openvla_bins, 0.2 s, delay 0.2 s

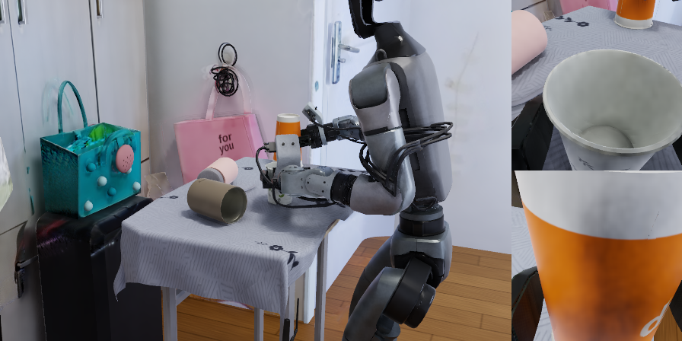R 84 -76 1636, -95 21 21, 15 -26 96, 71. L 57 9 1342, -11 -8 99, 99 -3 11, 66. Camera 431, 1 -96 -27

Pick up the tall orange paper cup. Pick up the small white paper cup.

128 128 128 128 128 128 213 128 128 128 128 128 129 183
